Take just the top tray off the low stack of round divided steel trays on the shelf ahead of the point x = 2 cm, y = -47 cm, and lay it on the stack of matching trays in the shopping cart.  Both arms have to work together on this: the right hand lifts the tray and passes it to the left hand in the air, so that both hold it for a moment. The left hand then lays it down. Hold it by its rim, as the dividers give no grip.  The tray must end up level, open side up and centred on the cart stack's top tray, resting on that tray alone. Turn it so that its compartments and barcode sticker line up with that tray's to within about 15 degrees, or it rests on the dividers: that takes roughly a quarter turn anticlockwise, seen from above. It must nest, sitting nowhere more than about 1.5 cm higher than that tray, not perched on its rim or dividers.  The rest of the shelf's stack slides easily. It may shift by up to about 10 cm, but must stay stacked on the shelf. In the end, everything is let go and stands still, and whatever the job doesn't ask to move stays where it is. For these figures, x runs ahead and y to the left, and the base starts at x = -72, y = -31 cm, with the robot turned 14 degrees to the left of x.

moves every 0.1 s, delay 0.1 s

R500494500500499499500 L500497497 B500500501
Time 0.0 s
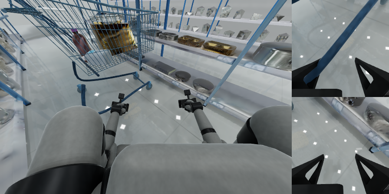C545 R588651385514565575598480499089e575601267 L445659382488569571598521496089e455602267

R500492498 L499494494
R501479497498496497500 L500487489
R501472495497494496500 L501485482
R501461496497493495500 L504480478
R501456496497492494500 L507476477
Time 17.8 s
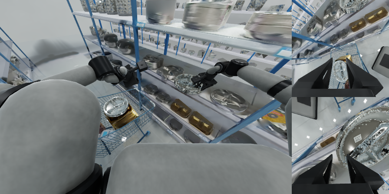C545 R596604375496599514475486596040e613544277 L488577362538570560537548421037e412539272

R500497501 L496494501
R501496501 L497496502
R501496500 L498499500
R501496500 L498499500
R501496500 L498499501
R500497500 L498499501
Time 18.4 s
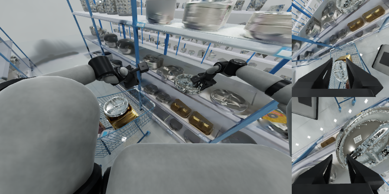C545 R595604375496599513474486596040e613544278 L488577361538571560535549420037e412535272

hold
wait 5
R500503502497500499500
R500507503494500498500
R496509504494500499500
R494508504496499499500
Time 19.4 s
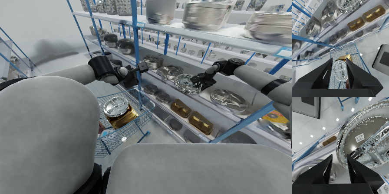C545 R596606375498600507475492596040e611545281 L488577361538571560535549420037e412535272

R496506504496499499500e491494511
R498504502497500500500e493490509
R498500505498500500500
R498500507498500500500
R496502504498500500495
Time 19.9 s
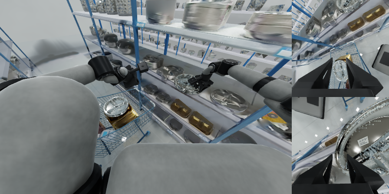C545 R596609376500600500474500597040e607544286 L488577361538571560535549420037e412535272

R496502502499500500495
R499500502499500500462e496491504
R501499501500500500464e497491503
R499497503501500501477
R499498503501500501477
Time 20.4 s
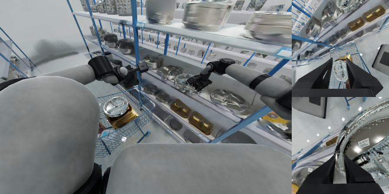C545 R595610377502600497474503596023e605543288 L488577361538571560535549420037e412535272

R500499502501500501478
hold
hold
hold
hold
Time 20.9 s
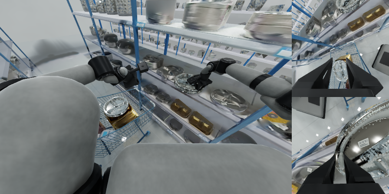C545 R595609377501600498473502596022e605543288 L488577361538571560535549420037e412535272

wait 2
R500498499 L500499500501502500500
R500496499 L500499500501503501500
R500493499 L501500500501506503500
R500490498 L502501500502508505500e501483497
R501488496e502482498 L500501500503510506500e502480496
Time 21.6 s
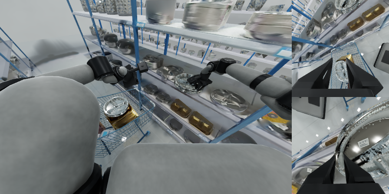C545 R595609377500600498474502596022e605542288 L487577362539571559530551419037e411533271

R502485496e503479497 L500497501504512507500
R504483498504501500490 L500498502504512508500
R504484498507501501490 L501503499502512508500
R505487497510501502481 L501505498502512508500e502487498
R504490497512501503482 L501503499503512507500e503485498
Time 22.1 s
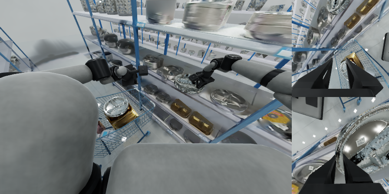C545 R594603377498600506474494596018e608536284 L488578362541572556507558419037e412528269

R505490496515501503483 L501499500503512508500
R505494494515501503485 L500498501504513508500
R505494494516501504486 L501502499503513508500
R505492496516501504487 L500504499502512508500
R500492491514499503488 L501504499502512508495
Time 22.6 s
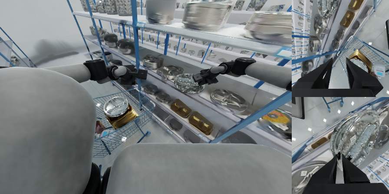C545 R594597377490593535476463590013e615530273 L488578363543574551482563424037e413525269

R494492488513497503490 L501504498503512508495e503494502
R483492484510494503490 L503504498502513507500e503493502
R476493479507492502490 L504501499503513507500
R481495485503494501490 L503500499502508505500
R479496489502494501490 L503502498501507504500
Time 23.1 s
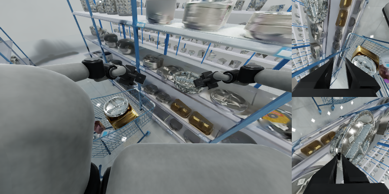C545 R587595371481584550471446579012e618525264 L487579363543577547461563433032e413523270

R471496490502493500490 L503503498501508505500
R465497488501491500490 L502503498501508505500
R465498494501492500490 L503503499501508504500
R464497499502492500490 L503502501501507504500
R459497500502491501490 L504503500501506504500
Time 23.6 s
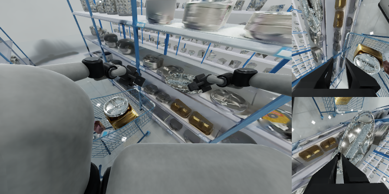C545 R573596367474583549463445575012e618526264 L488581363543579544450562439032e414524271

R459498501502492501490 L504505500501504503500
R460499501501492500490 L504506500500503502500
R459499501501492500490 L504506500500503502500
R473498500501495500490 L504505499500503502500
R473497500501495500490 L504506499
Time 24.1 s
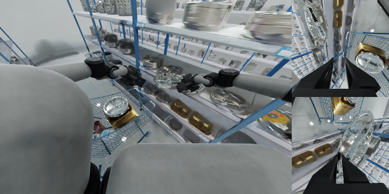C545 R555597368467582547455442568012e616532270 L489582365542579544445561443032e414526272

R469499501501494500490 L504508500
R463499502501493501490 L505509500
R474499501501495500490 L504507499
R482499501501496499490 L503505499
R484499501501497499490 L502506499
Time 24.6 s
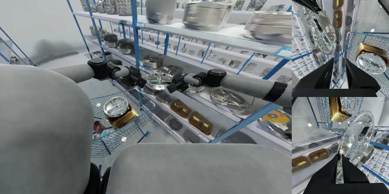C545 R541597369461580545449440562012e613537276 L490583366543579544445561444032e415527274

R483499500500496500490 L503506498
R485499500500497500490 L503505498
R489499500 L502505499
R491498500501498499490 L501505499
R493498500 L501505498
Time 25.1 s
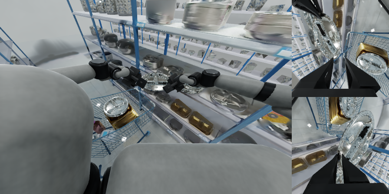C545 R535597369459580544447440560012e611540279 L491584366543579544445561444032e415528275

R493498500500498499490 L502504498
R493498500 L502504498
R492498501501498499490 L502504498
R494497500 L501504498
R497497499 L501502499
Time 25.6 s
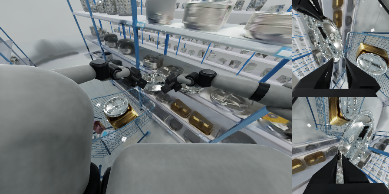C545 R532598370458580543446440559012e610542281 L491585366543579544444561444032e415529275

R499497499
R499497500
R499496500
R499497499
R499498499
